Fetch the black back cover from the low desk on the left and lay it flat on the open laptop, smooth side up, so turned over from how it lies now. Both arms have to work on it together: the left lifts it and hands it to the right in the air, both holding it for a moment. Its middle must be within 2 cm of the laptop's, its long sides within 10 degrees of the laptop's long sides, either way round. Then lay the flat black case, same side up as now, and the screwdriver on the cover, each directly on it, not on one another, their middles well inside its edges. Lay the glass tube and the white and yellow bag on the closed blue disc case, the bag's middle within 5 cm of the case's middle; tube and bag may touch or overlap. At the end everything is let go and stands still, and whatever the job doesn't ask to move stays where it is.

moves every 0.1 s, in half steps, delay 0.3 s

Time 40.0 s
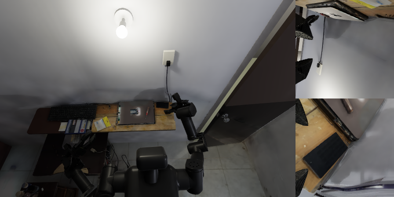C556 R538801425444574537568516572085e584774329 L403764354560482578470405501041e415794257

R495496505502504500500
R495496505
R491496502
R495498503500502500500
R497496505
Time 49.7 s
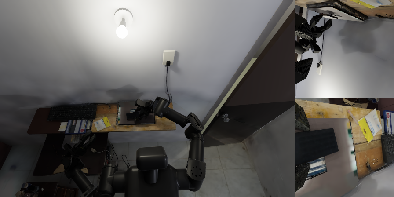C556 R468795404433574509513500599067e574744348 L403764354560482578470405501041e415794257

R498514502500500500516
R495516503500500500516
R496508501500500500514
R500502500498500500508
R508490500
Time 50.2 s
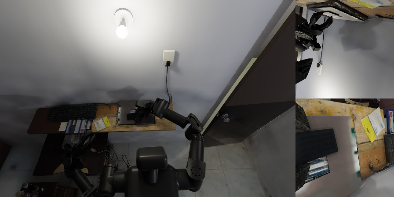C556 R468798404433574509513499599070e574746347 L403764354560482578470405501041e415794257

R513480499
R514474501
R516474503
R516474501
R516474501
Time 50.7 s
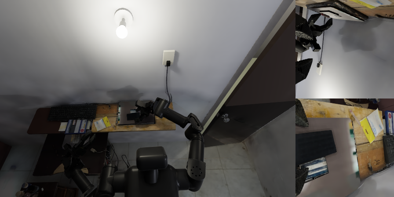C556 R468797403433574508513500599082e574745347 L403764354560482578470405501041e415794257

R510486502
R505496503
R504502501e508492500
R504502501
R507502506
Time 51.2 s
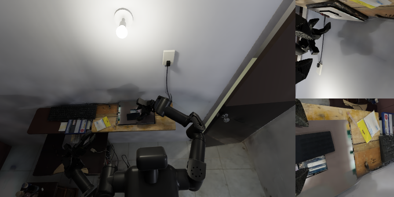C556 R471791403433574509513500599082e577742348 L403764354560482578470405501041e415794257

R503502503
hold
hold
hold
hold
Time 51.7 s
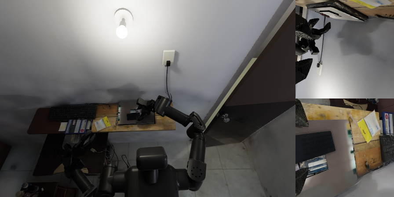C556 R471791403434574509513500599082e577741348 L403764354560482578470405501041e415794257

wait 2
L505494497501502494500e499500496
L520474492502510480500e502496480
L537454488500520459500e504492460
L548444486497526438500e507486440
L545450489488528422500e510480424
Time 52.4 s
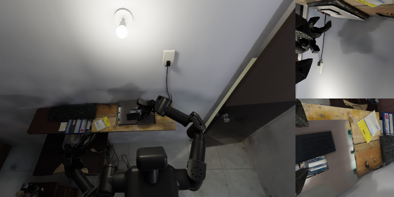C556 R471791403433574509513500599082e577741348 L403762354561479577466406501041e415794256

L533472499476528409500e512472415
L522500513468524401500e512464413
L517538524458520399500e514460415
L518572528452518406500e512456423
L525588526452514420500e510458435
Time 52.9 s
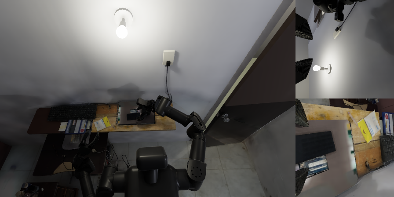C556 R471791403433574509513500599082e577741348 L409748353548445569416449518041e417790241

L529584518460512438500e508464451
L525556505475508464500e504476470
L514524501488502487500e501488486
L504504499
hold
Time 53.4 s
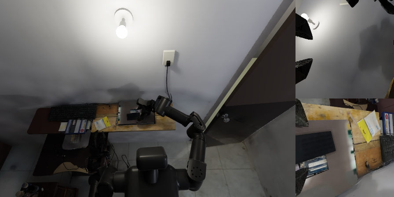C556 R471791403433574509513500599082e577741348 L412765359516450585409525532041e419781225

hold
hold
L497500503500500498500e495500503
L487496512499500496500e484498507
L472492525496498491500e471494512
L461486539492498488500e455488519
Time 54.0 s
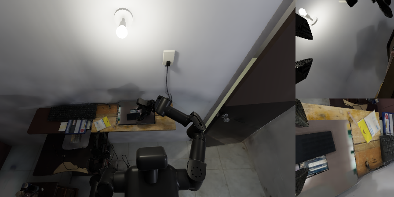C556 R471791403433574509513500599082e577741348 L414767359515452587410529532041e418779224

L456482552491498486500e441484528
L454480564487496483500e431478538
L456484574484498480500e423470545
L464486582480500479500e419462554
L472492592474500480500e417454564
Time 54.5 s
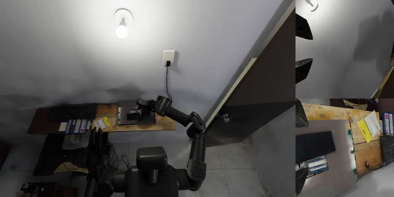C556 R471791403433574509513500599082e577741348 L404765368507457590413542527041e408776229

L488498596467502481500e417444572
L504506597463502484500e422434579
L523516593460504487500e428428589
L540526582455506490500e437420593
L553536568450504495500e447412595
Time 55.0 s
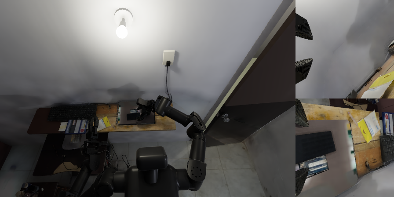C556 R471791403433574509513500599082e577741348 L395766391498482598424564510041e388764244

L565542551447504501500e459406598
L572548528445506507500e471402596
L571552505444506513500e485402591
L566552485445506517500e497402589
L562552466446506521500e509408584
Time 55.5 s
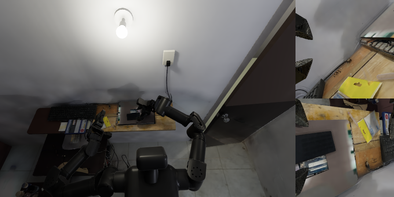C556 R471791403433574509513500599082e577741348 L405778408499529596429567479041e375743268

L547542453448504524500e519410576
L536532444451504526500e524416569
L525522442457504528500e528424559
L519514441464504527500e530434551
L511508447470502524500e530446541
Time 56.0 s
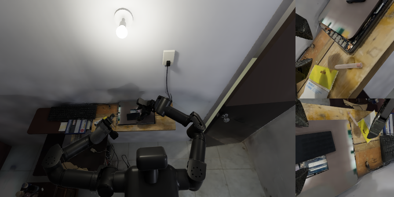C556 R471791403433574509513500599082e577741348 L419793399492572569420536453041e375720289

L506504454475502519500e526456532
L503500466483502515500e520468521
L500496482492500509500e512482513
L501498494e505492505
hold
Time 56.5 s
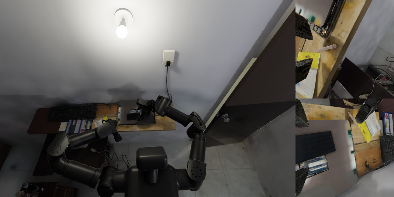C556 R471791403433574509513500599082e577741348 L422797385476586545415504448041e382705300

hold
hold
hold
L502506500500500500490
L502514498498502500490
L503520497498502502483
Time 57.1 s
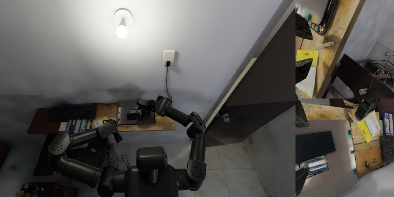C556 R471791403433574509513500599082e577741348 L422797383474587543415500448041e383703301

L500520498500500502487
L500526498500500500492
L500530498
L498520498
L498514500
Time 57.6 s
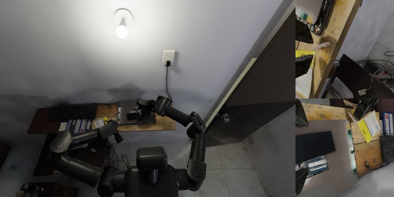C556 R471791403433574509513500599082e577741348 L423800383474587543415500448024e384704303

L498512502
L496510499
L497504497
L495504495498500500493
L495504495498500500493
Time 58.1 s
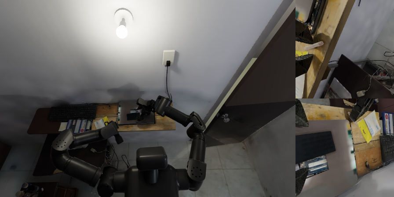C556 R471791403433574509513500599082e577741348 L423804383474587543414500448022e385705305

L498504498
L502504498
L502504498498500500483
L502504498498500500483
L501504496500500500489
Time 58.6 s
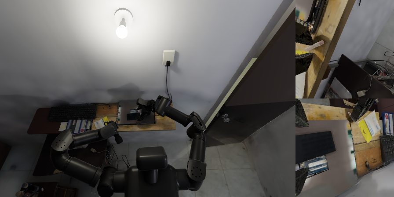C556 R471791403433574509513500599082e577741348 L422804383474587543414500448017e384705304

L501504496500500500494
L501500496498500500494
L499496496498500500494
L498484498
L500474500
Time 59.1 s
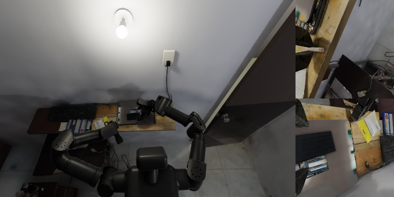C556 R471791403433574509513500599082e577741348 L423804384474587543414500448007e384705305

L502470502
L501468504
L499468504
L499468504
L499480504
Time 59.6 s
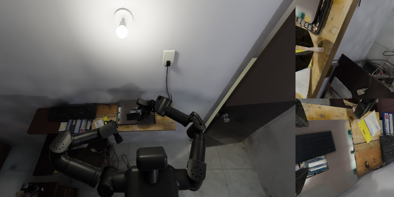C556 R471791403433574509513500599082e577741348 L423800383475587542414500448007e384704303

L501490504
hold
hold
L498494510502502500494e500500498
L493486531508508500494e497500493
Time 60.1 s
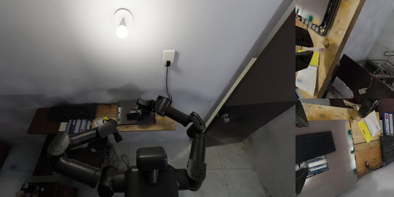C556 R471791403433574509513500599082e577741348 L423795383475587542414500448007e383703301

L484472558518514500494e493500486
L472460576523518499494e490500478
L459452585524524501494e487502473
L442446588526528503494e486504468
L427448574521528507494e485506466
L408456556516528510494e485510464
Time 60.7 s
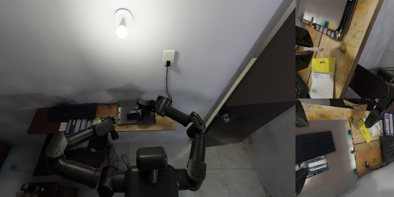C556 R471791403433574509513500599082e577741348 L420789395482581556408506461007e382703297

L394468537510526510494e485512464
L379486511500522510494e485516466
L370500487492516510494e486518468
L367514464486510507494e488520471
L370524446483506505494e489520473
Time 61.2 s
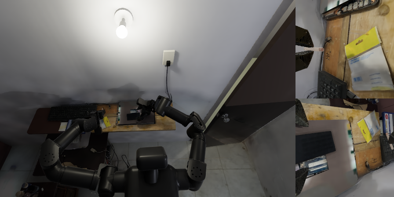C556 R471791403433574509513500599082e577741348 L400780409495572569401503490007e378705289

L377528435479500502494e491518476
L394528430480498498494e492518482
L416524435482496496494e493516484
L439520448487494495494e496512489
L465508470493496496494e497506493
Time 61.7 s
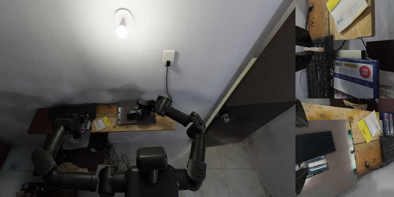C556 R471791403433574509513500599082e577741348 L370787396498582557400498499007e376709283

L484504488e498504498
L496500499
hold
hold
hold
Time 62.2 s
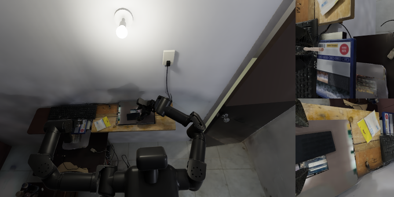C556 R471791403433574509513500599082e577741348 L359790387499587549400500496007e375712281

hold
L498510502
L498522502
L500520500
L500522498
L500526500
L500524498
